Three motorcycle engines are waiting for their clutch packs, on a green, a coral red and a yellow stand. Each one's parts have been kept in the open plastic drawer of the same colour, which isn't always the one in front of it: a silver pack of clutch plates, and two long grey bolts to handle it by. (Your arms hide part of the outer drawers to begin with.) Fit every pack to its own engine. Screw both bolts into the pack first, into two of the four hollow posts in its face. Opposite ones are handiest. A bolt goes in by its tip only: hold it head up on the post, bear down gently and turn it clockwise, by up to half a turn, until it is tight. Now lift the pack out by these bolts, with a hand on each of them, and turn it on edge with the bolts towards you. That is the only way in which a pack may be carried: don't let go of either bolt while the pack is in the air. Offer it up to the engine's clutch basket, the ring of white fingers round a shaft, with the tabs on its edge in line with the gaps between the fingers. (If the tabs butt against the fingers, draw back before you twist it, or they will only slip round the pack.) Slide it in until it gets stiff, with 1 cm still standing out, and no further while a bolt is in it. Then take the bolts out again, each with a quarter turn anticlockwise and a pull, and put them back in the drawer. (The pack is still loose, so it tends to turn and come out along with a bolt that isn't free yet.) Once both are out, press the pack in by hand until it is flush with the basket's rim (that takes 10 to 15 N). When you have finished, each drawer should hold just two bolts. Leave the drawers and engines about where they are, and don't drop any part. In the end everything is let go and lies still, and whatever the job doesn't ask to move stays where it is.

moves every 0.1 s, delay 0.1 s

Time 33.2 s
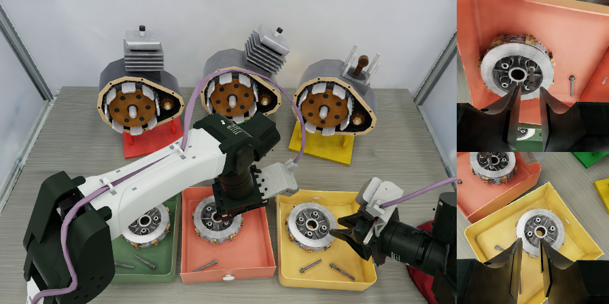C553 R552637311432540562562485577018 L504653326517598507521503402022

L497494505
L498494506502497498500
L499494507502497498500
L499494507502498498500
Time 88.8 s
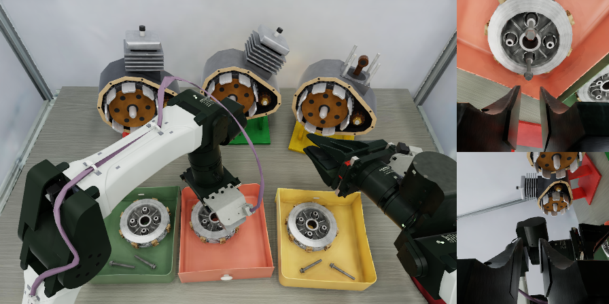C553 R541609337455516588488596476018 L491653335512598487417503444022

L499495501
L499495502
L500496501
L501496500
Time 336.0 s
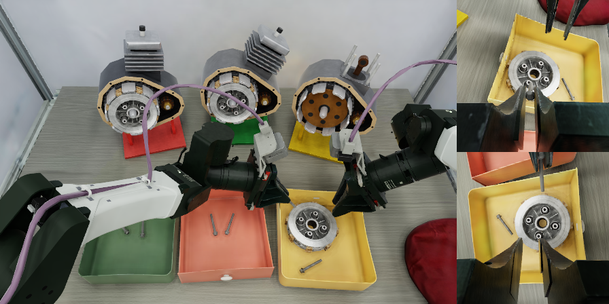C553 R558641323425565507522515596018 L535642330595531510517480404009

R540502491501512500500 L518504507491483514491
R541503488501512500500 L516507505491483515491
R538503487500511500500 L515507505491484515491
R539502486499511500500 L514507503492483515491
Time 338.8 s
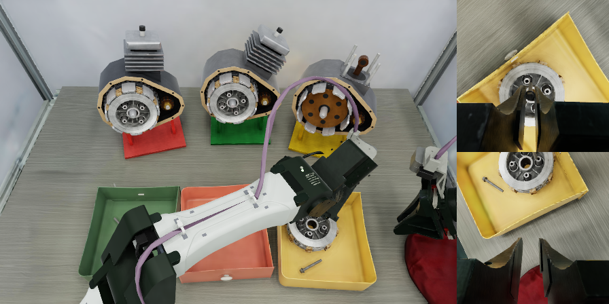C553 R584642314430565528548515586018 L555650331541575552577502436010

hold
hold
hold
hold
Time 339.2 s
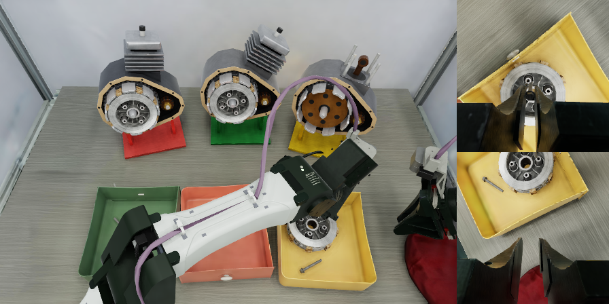C553 R584642314430565528548515586018 L554650331541575552577502437010

hold
L499501504498500501491
L498502509496500503491
L498503508496500503491
L494510505496500504491
L489516499495500505491
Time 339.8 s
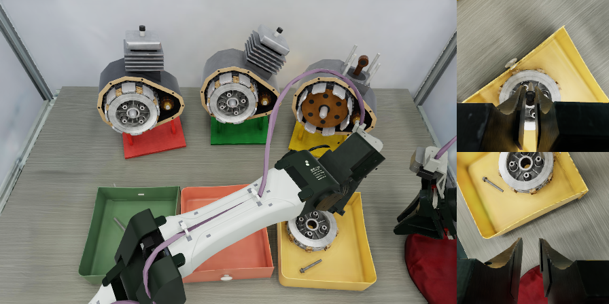C553 R584642314430565528548515586018 L557648333541574553577502437010

L491514500496500503491
L493514502497500502491
L494515502497500501491
L495515502
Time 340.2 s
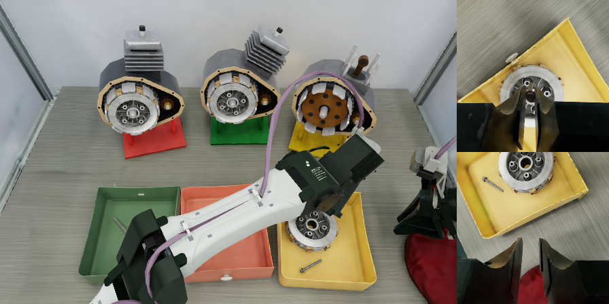C553 R584642314430565528548515586018 L555650332539577551577503437010

L496513503
L498508505
L499505505
L499504504
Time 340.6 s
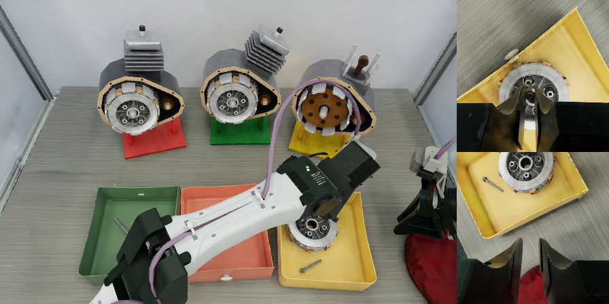C553 R584642314430565528548515586018 L555654332537578551578504437010

L498503503
hold
L500498501
L500497501
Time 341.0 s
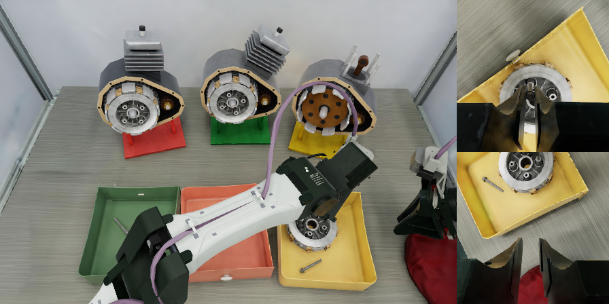C553 R584642314430565528548515586018 L555656333537578551578504437010

L500497501
L500496501
L500494501
L499494501
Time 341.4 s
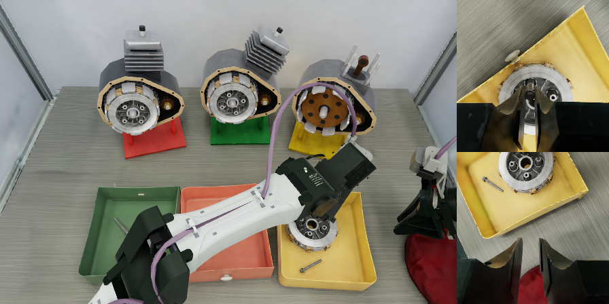C553 R584642314430565528548515586018 L555656333537578550578503437010

L500494501
L500494500
L500494500
L500494500
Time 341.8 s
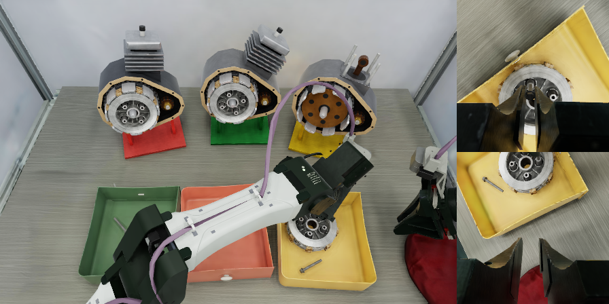C553 R584642314430565528548515586018 L554656333538578549577502437010

L500495500
L500496500
L500497500
hold
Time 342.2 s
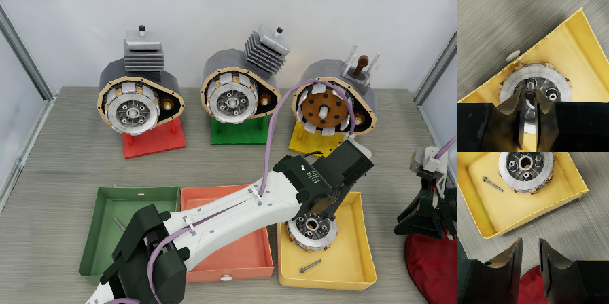C553 R584642314430565528548515586018 L554655333539578549577502437010

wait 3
L502502498
L503504496500501500491
L503506497
L502508499
L502507499
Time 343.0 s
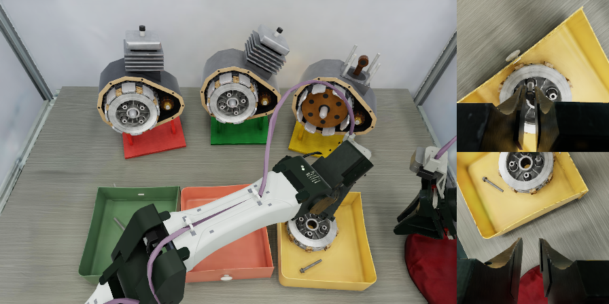C553 R584642314430565528548515586018 L554656333539578549577502437010

L502507499
L501507500501505500491
L500508501501510501491
L500508500501515501491
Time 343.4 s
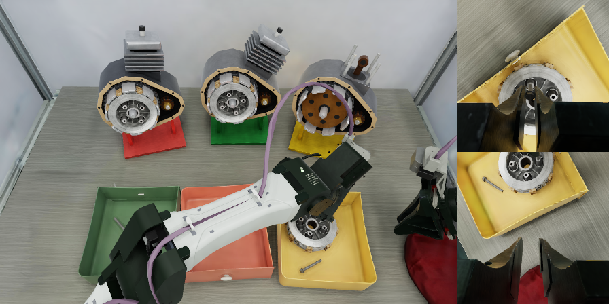C553 R584642314430565528548515586018 L554656333540577550576502436010

L502508499500519501491
L502508498500521501491
L502508498500521501491
L502508497500522502491
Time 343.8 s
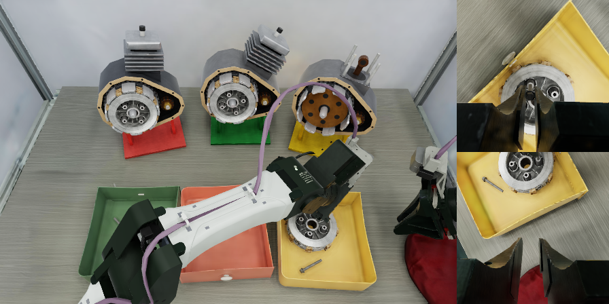C553 R584642314430565528548515586018 L554656332546577544567502426010

L502508497500522502491
L501508497500522502491
L501508497500522501491
L501508496500522501491
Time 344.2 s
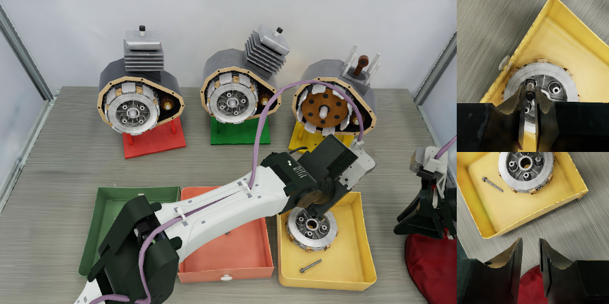C553 R584642314430565528548515586018 L555656332553577535553502415010

L501508496500522501491
L501508496500523502491
L501508495500523502491
L501508495499523502491
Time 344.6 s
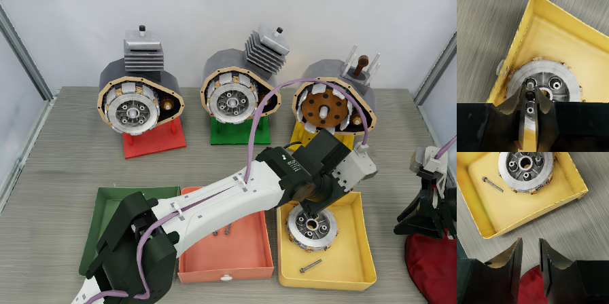C553 R584642314430565528548515586018 L555655331560576525535503406010

L500514495499523503491
L499521495498517504491
L497529495497512505491
L496532494495507506491
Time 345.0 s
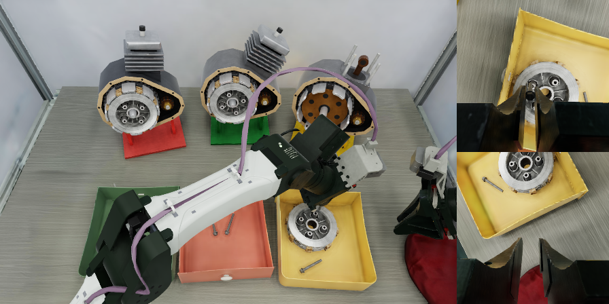C553 R584642314430565528548515586018 L555650331565574518520505402010

L497531495495505505491
L497531496495504505491
L497529498496503505491
L497526499496503505491
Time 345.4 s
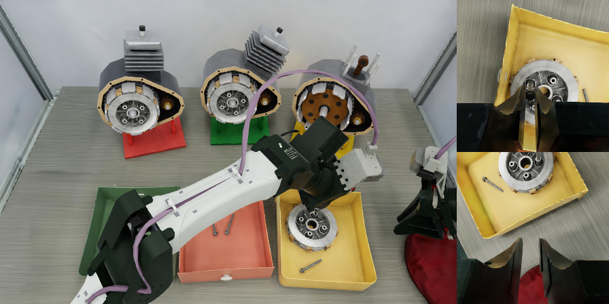C553 R584642314430565528548515586018 L555654331564575514517504402010

L497518499498502503491
L499509497
L498506497
L498506497
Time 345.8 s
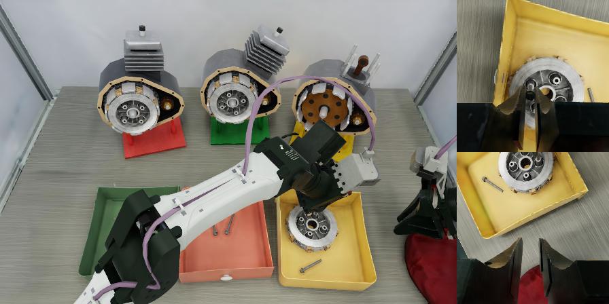C553 R584642314430565528548515586018 L555657331563576512515503401010

L498506497
L498506497
L498506498
L498506498
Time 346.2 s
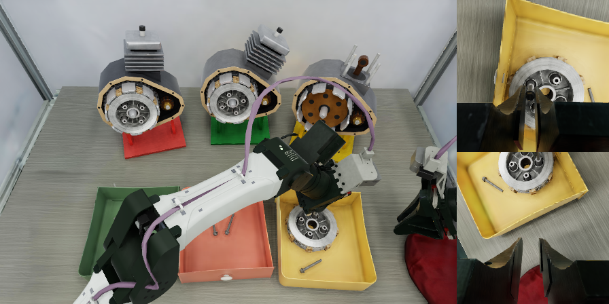C553 R584642314430565528548515586018 L555657331564576512515503401010

L498506498
L498506498
L497506499
L497505499
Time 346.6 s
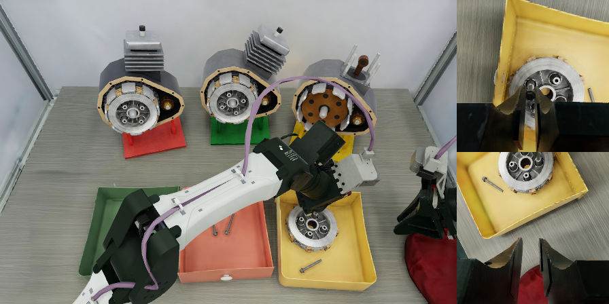C553 R584642314430565528548515586018 L555657331564576512515503401010

L499502499
L502499498500500500491
L501499499500500500514
L501499499500500500514
L501499499500500500513
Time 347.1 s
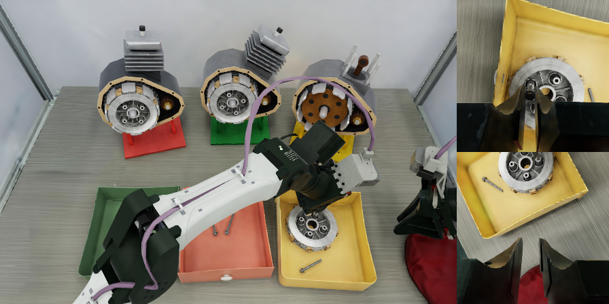C553 R584642314430565528548515586018 L555658331563576512515503401021

L502496501
L504493502
L504492502
L504492502
L504492502
L504492502
L500484502
L497476502
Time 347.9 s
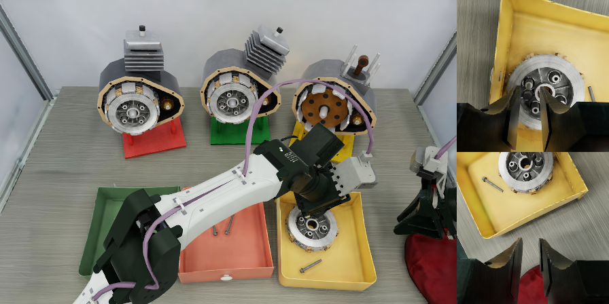C553 R584642314430565528548515586018 L554658331563577511515503401023

L491471501
L486465501
L474462502
L464455504501499497500
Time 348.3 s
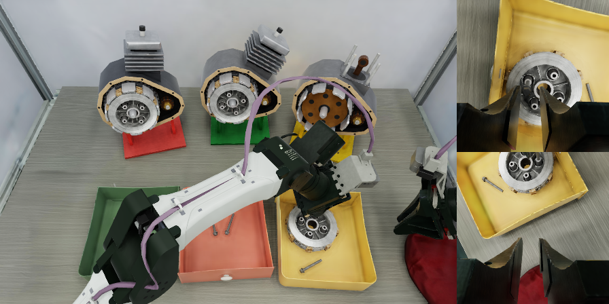C553 R584642314430565528548515586018 L553657330561578510514502401023

L462452507502498496500
R495501502500497495514 L458453510503497496500
R490502504500495491514 L459460509503497496500
R486503505499493487511 L455470505501497498500
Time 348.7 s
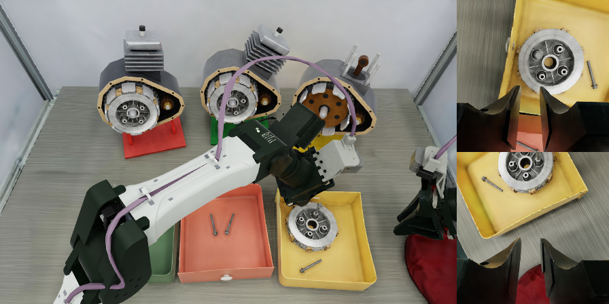C553 R583642315431567527547513587031 L541647332561578513518502402023

R490502504499494489500 L468475504502498497500
R493504504498496488500 L468472506503497496500
R495505506498496487500 L466471505503496496500
R492505508499495484500 L459470505502495496500
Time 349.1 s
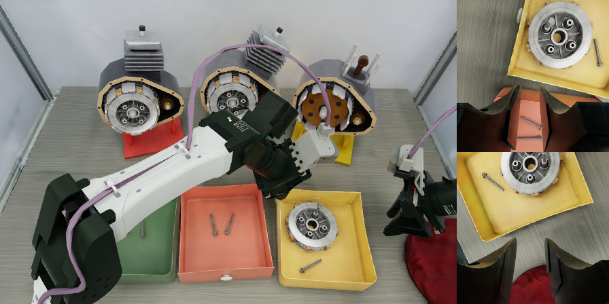C553 R579643316436574521542511590032 L530644334560579514521501402023

R493502507500496487500 L469470507503496496500
R495501509501497487500 L468469508504494496500
R496501510501497486500 L466472505503494497500
R493502512500495484500 L457475503501492498500
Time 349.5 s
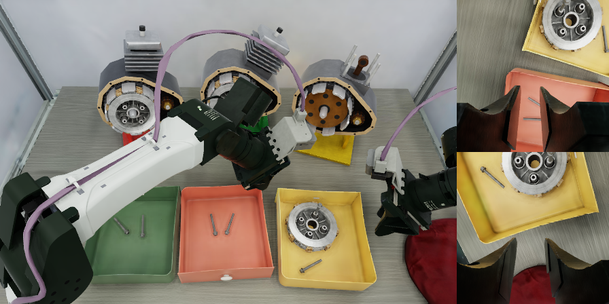C553 R575644316443580516538509592032 L521639337560578518527502404023

R493501510501496487500 L466476503502494497500
R494502511500497487500 L463475505502492497500
R495505511500498486500 L461477502501491498500
R490505513500496483500 L456478502500489499500
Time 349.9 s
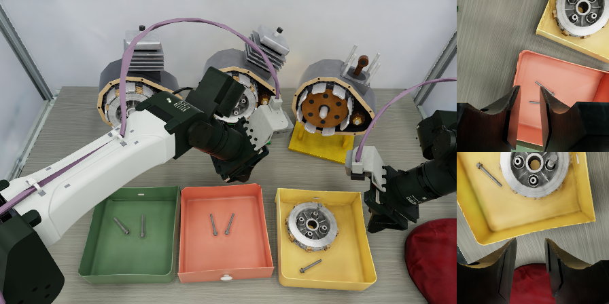C553 R571644318453587512533504594032 L510634339559577524534503406023

R492505512500497487500 L465480501500491499500
R488508515499497484500 L476484499501494499500
R484511519498496481500 L488491495500497499500
R476513524498496480500 L493497493
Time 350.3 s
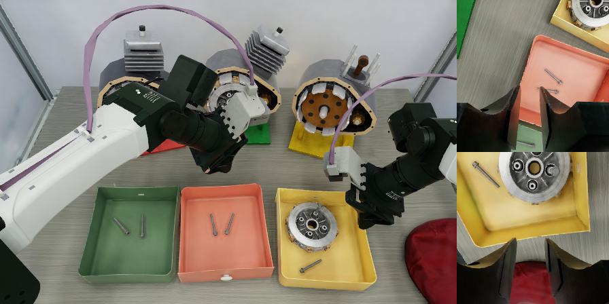C553 R567644320462592509527502596032 L503630341559576529540504408023

R473514524498496482500 L494496494
R481513521499499484500 L495495495
R488510518500501487500 L496494496
R492511514501502490500 L497493497
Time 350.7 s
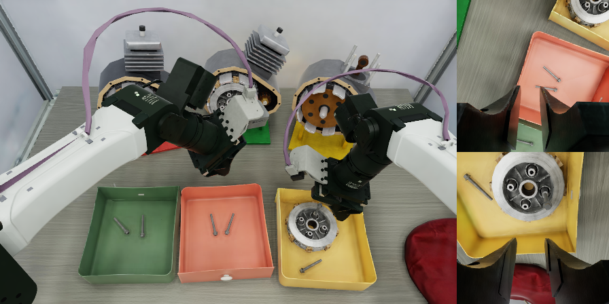C553 R557648326477597504520501598032 L502630340558576528540503408023

R494513511501502493500 L498496498
R496514509501502495500
R496515510501501496500 L500503500
R495515509500500496500 L500503500
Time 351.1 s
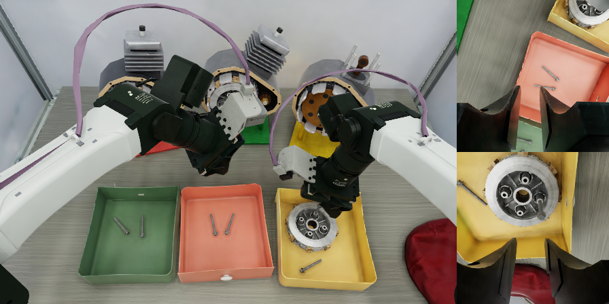C553 R555649328480598505521499598032 L501628339559575529541504409023

R494516508500500496500 L501502501
R494516507500500496500 L500502501
R495513507500500497500 L501502501
R497511506 L500502501
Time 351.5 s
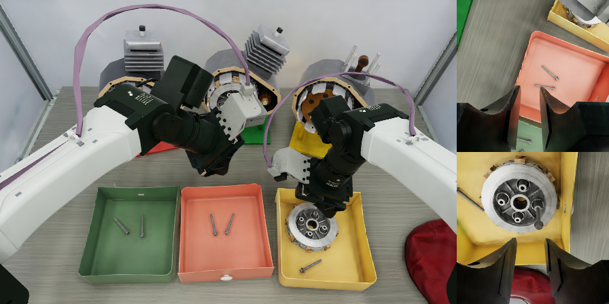C553 R553652329482598505520499598032 L501628339559576529541503409023

R499510505 L501502501
R500508505 L501502501
R500507504 L501502501
R500507504 L500502501
R500507504 L500502501
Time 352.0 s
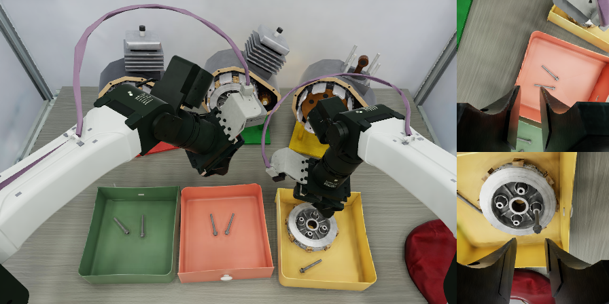C553 R553653329483598504520500598032 L501628339559576529541503409023

R499504503 L500502501
R499501502 L501502501
R500499501 L501502501
R500498501 L501502501
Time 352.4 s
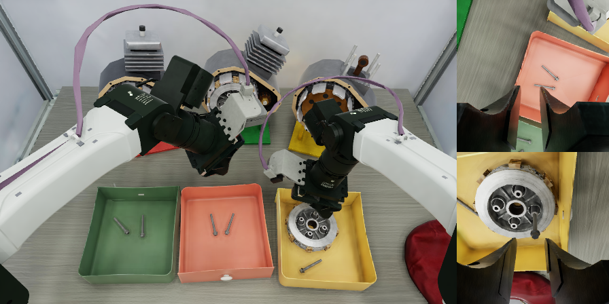C553 R553655330484599504520499598032 L501628339559576529541503409023

hold
hold
hold
hold
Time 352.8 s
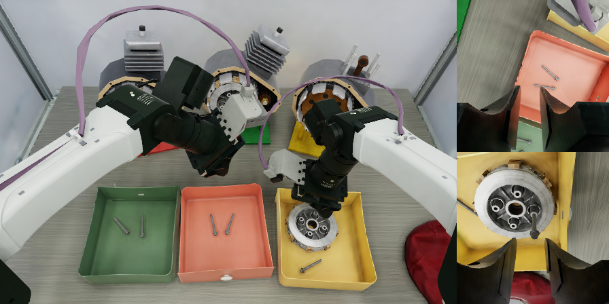C553 R553654330484599505520499598032 L501629339558576529541503409023

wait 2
R499503500
R499506500
R499508500
R498511501
R498514500
R498516499
R498514497
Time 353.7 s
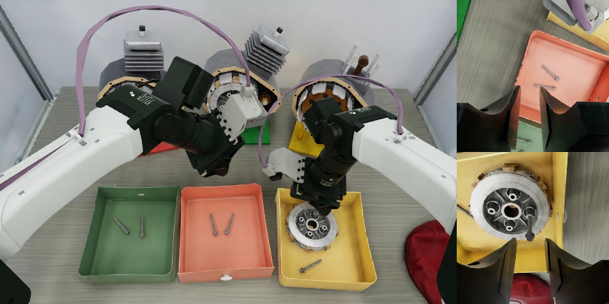C553 R552655332484598506520497598032 L501629339558576529541503409023

R499512495
R500510495
R500510494
R501510494
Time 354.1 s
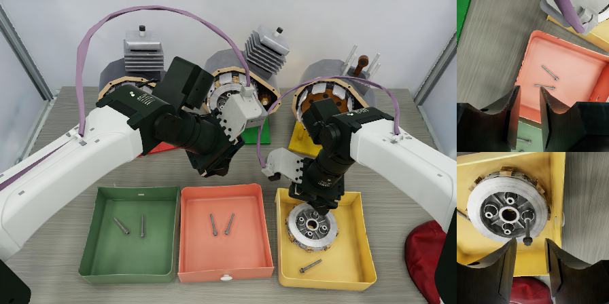C553 R552656332483598507520497598032 L501629339558576529541503409023

R501510494
R501508495
R500505497
R499502499
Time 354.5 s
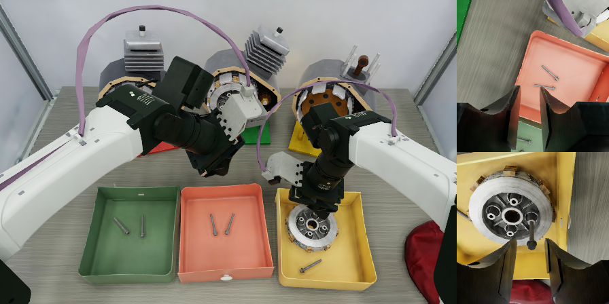C553 R552658331484599504520499598032 L501629339558576529541503409023

hold
hold
hold
R500499500500500500468
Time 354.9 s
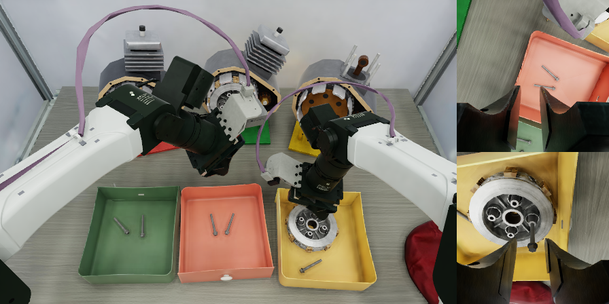C553 R552659331484599504520499598032 L501629339558576529541503409023

R500499500500500500468
R500500500500500500479
R500500500500500500492
R500500500500500500492
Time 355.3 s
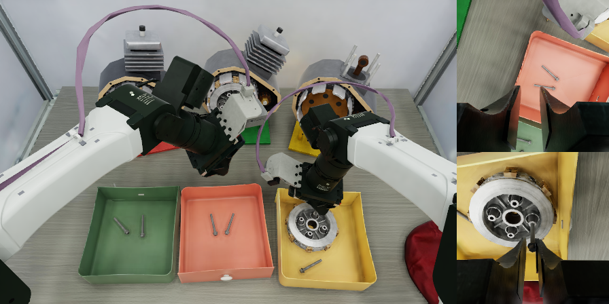C553 R552659331484599504520499598009 L501629340558576529541503409023

R501500500500500500492
R500499500
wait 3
R500501500
R500503500
R502503500500509500492
R503503501500517500492
R503503501500524500492
R503504501500528500492
R503504501500530500492
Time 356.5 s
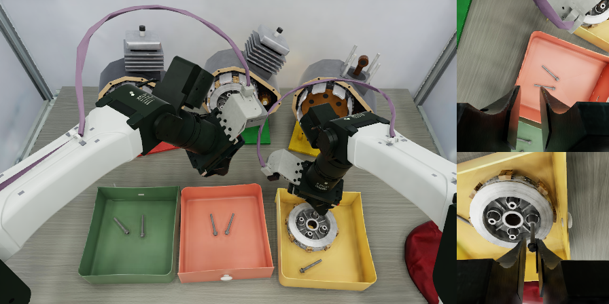C553 R552659331485599507535499593009 L501629340558576529541503409023

R503504502500531501492
R503505502500531501492
R502505502500532501492
R502505501500532501492
